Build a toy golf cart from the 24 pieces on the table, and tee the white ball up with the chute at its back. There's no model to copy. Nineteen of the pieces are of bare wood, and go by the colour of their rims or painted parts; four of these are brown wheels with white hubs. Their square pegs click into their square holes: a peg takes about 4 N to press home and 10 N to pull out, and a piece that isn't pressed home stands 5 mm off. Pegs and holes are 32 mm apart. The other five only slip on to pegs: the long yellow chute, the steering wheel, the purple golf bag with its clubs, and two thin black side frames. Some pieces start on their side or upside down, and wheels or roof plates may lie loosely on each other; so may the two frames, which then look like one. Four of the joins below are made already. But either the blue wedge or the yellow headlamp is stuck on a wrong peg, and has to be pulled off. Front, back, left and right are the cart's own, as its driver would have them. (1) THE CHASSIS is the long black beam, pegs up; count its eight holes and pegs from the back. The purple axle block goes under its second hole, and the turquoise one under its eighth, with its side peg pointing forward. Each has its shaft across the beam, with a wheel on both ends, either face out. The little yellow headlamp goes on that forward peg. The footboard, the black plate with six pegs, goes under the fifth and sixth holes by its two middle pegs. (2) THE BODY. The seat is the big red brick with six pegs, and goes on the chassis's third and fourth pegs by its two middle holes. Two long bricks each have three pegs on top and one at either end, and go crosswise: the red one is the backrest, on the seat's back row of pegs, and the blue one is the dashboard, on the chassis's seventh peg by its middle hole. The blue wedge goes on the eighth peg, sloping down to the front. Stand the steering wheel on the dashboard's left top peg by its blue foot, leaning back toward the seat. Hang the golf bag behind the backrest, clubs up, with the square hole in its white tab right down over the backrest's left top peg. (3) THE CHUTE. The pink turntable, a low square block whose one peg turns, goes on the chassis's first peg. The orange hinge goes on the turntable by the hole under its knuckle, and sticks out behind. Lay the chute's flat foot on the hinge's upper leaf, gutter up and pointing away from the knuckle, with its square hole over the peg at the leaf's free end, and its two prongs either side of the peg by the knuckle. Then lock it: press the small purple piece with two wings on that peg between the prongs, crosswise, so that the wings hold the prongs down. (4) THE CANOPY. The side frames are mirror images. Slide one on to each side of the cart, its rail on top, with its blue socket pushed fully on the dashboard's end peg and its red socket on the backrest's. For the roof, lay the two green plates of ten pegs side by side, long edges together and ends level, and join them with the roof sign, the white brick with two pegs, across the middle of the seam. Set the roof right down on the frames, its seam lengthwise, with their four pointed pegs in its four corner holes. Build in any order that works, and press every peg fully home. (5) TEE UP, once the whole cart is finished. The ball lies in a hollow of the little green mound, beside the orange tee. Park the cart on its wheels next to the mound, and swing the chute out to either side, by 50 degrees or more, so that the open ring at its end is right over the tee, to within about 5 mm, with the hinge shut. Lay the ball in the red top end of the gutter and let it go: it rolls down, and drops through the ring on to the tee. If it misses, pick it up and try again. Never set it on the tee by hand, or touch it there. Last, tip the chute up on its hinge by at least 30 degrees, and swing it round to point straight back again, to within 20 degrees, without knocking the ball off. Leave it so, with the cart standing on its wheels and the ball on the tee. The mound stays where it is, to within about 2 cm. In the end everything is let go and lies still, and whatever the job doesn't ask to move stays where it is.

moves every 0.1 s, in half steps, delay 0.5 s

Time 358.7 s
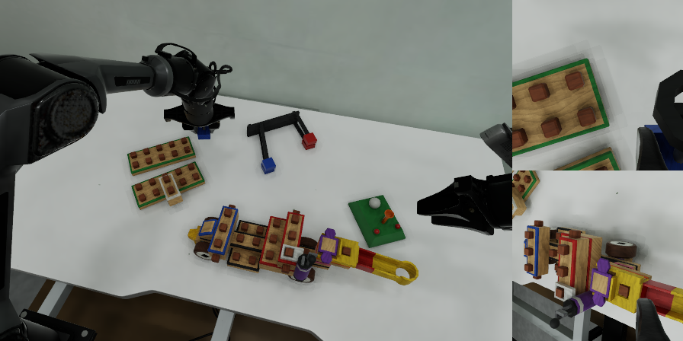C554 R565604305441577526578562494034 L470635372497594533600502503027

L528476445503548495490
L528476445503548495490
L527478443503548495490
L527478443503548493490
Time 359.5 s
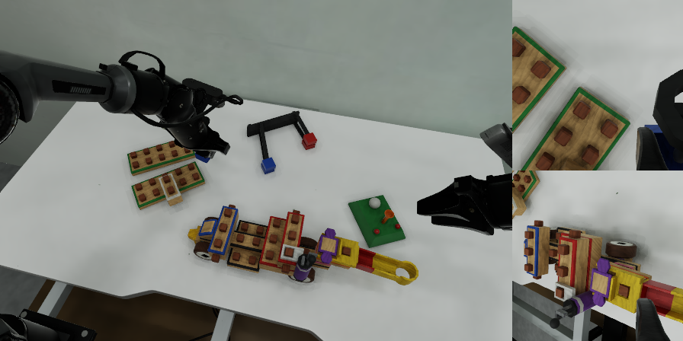C554 R565604305441577526578562494034 L474629351515595528586501449027

L527484443503546495490
L524484440503546495490
L524486438501548496490
L522488436499548496490
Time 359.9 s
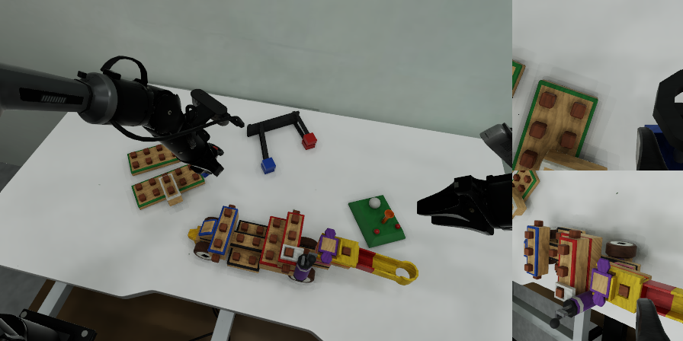C554 R565604305441577526578562494034 L476628341523595522569500427027

L523488434500548498490
L523490434500548498490
L521490434500546498490
L521490434499546496490
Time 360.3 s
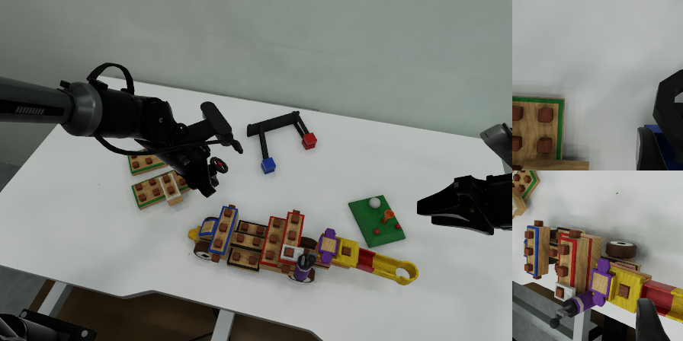C554 R565604305441577526578562494034 L479626330530594515544500410027

L521492432497546496490
L521492434497546496490
L519494441497540496490
L517494452497532496490
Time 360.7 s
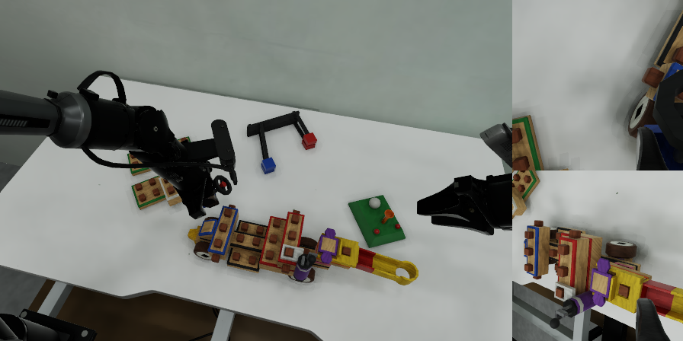C554 R565604305441577526578562494034 L481625320533594507518501402027

L515502464497522496490
L513508475497516496490
L512510481497510496490
L511512483498508498490
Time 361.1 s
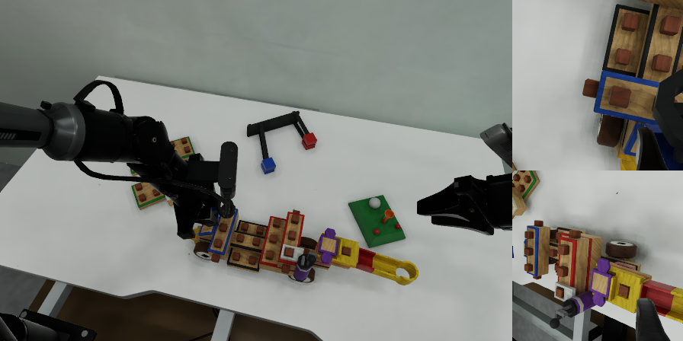C554 R565604305441577526578562494034 L483625311533594498493501400027

L511514485498506498490
L512516487498506498490
L512516489500506498490
L511512492
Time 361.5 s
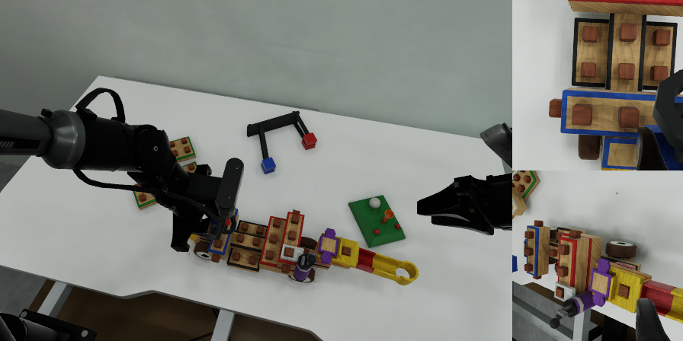C554 R565604305441577526578562494034 L483626306533594495483500401027

L509506494
L509502496
L510502498
L510500498
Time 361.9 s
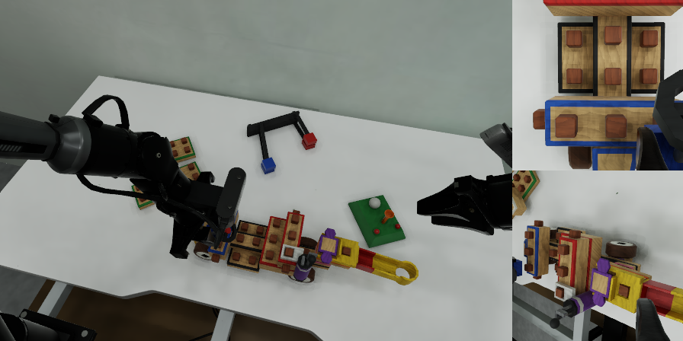C554 R565604305441577526578562494034 L484629305533594493479500402027

L508500498
L508500498
L506500501
L504500501
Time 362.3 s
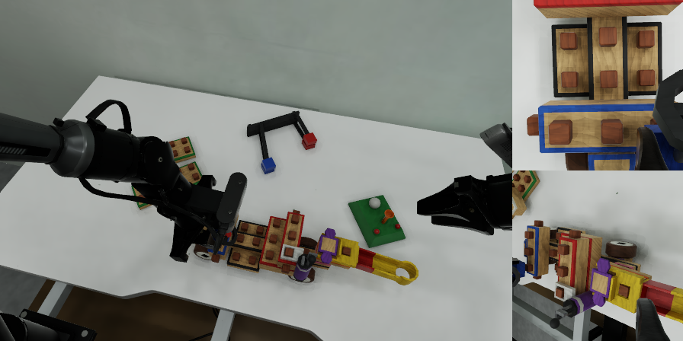C554 R565604305441577526578562494034 L484629304533594493478501403027

L503498504
L503498504
L503498504
hold
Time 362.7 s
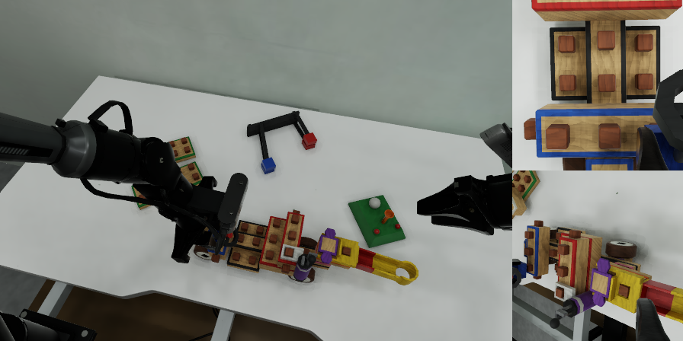C554 R565604305441577526578562494034 L485630304533594492479500402027

hold
hold
hold
L502502500
L504504499
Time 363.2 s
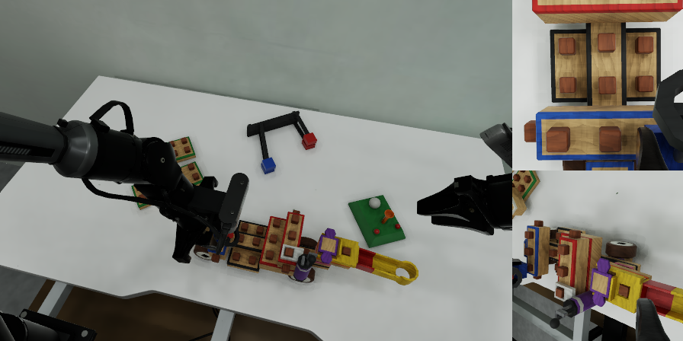C554 R565604305441577526578562494034 L485630304533594493479500402027

L504506499
L502506500
hold
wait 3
L500504498
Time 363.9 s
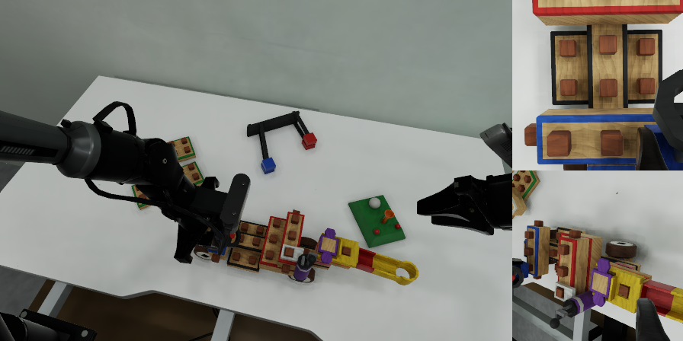C554 R565604305441577526578562494034 L485630304533594493479500402027

L500508498
L500512498
L498512498
L495510497
L496508499
L494508499
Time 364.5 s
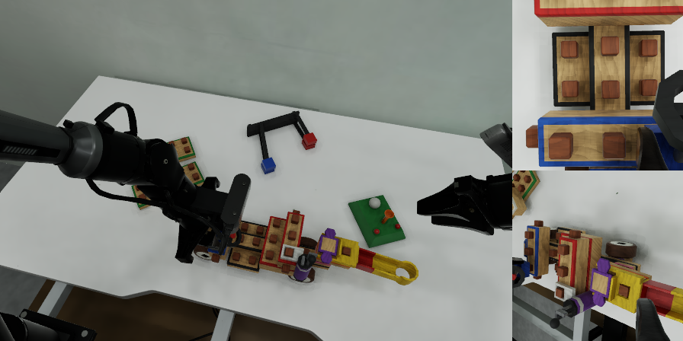C554 R565604305441577526578562494034 L486631304534594493479500402027

L494508499
L494508499
L494508499
L494508499
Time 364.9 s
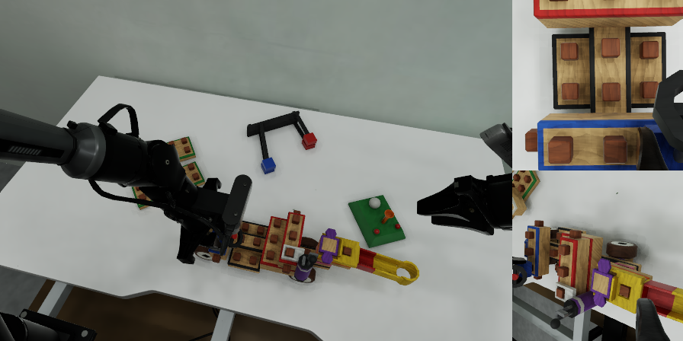C554 R565604305441577526578562494034 L486631304535594493478500402027

L494508499
L494508499
L494508499
L494508499
L494508499
L494508499
L494496499
L494486499
L494488499
L496488499
L498488500
L500488500
L500488500
L500488500
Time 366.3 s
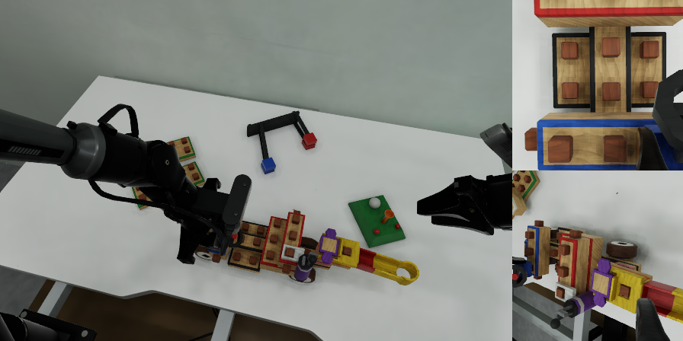C554 R565604305441577526578562494034 L486631304534594493479500402027

L500490500
L502492500
L502494500
L502496500
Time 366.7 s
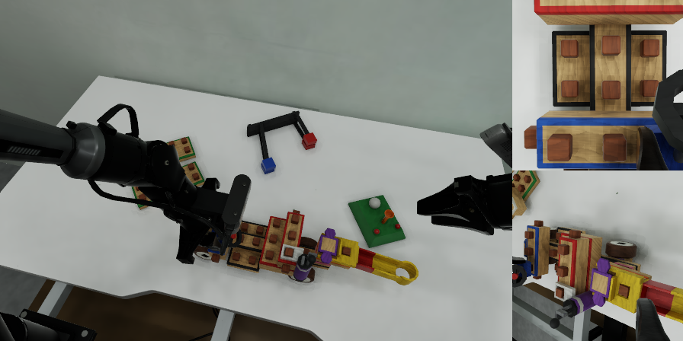C554 R565604305441577526578562494034 L485631304533594493479500402027

hold
hold
hold
L502502500
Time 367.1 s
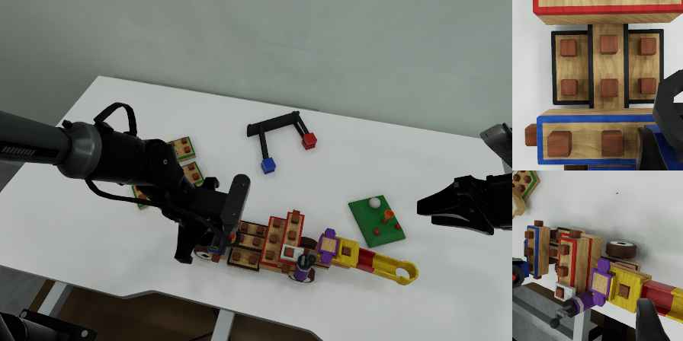C554 R565604305441577526578562494034 L485630304533594493478500402027

L502506500
L502506500
L502506500
L502506500
L502506498
L502506498
L502506498
L500506498
L500506498
L500504498
L498504498
L498502498
hold
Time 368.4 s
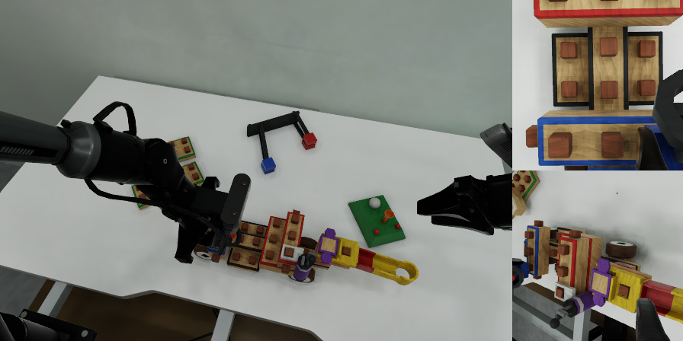C554 R565604305441577526578562494034 L486630304534594493478500402027

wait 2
L498504500
L496508503
L496510503
L498512502
L498508502
L498506500
hold
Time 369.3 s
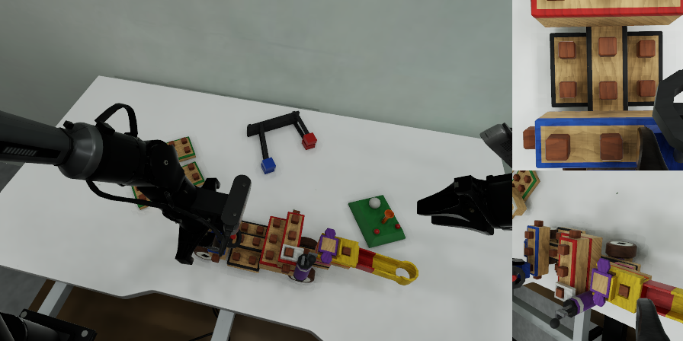C554 R565604305441577526578562494034 L486631304533594493478500402027

hold
hold
L498506500
L500512500498498498490
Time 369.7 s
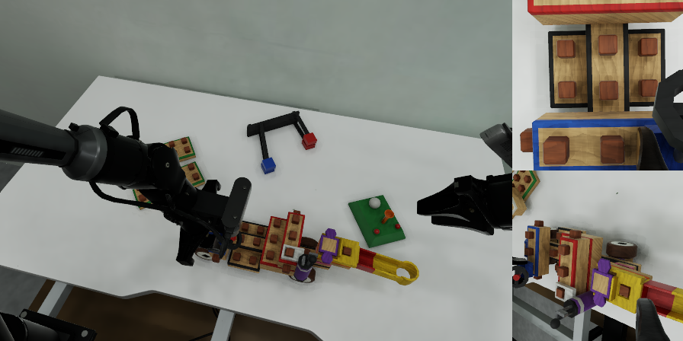C554 R565604305441577526578562494034 L486632304534594493478500402027

L500512498
L498508498
L498504500
L496504499
L496504499
L498504500
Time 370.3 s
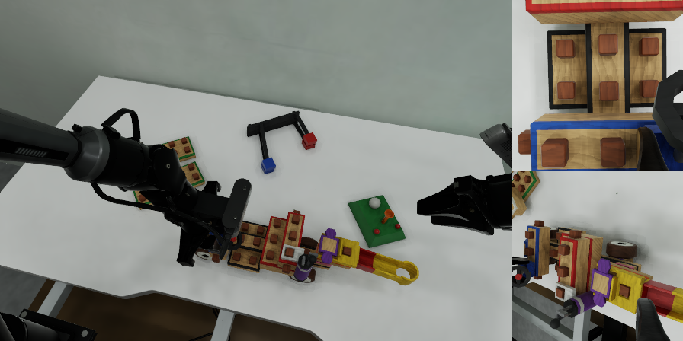C554 R565604305441577526578562494034 L486634304534594493479500402027

L498502500
hold
hold
hold
